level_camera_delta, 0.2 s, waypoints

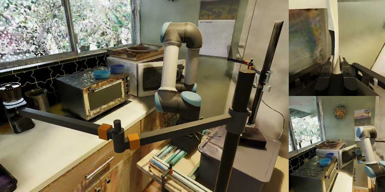R 325 476 1418, 49 38 78, 85 0 -53, 14. Camera 642, 0 42 91, 100 0 0

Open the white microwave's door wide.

R503497487501504499499
